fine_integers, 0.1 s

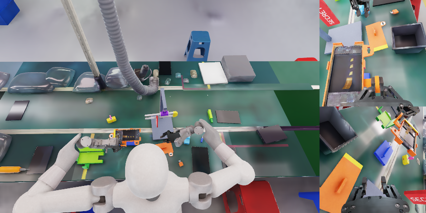R 357 -79 137, -8 87 -49, 60 44 67, 31. L 305 190 170, 15 -75 -64, -98 -2 -21, 8. Camera -97 -16 1244, 55 -3 -84, -4 -100 2
35704,-7878,13719,-7184,-23195,-13065,3113,30457,19043,17039,17007,-18362,9967,795

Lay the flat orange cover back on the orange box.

35033,-9284,10709,-10421,-22045,-10799,3162,30454,19032,17043,16973,-18358,9994,0
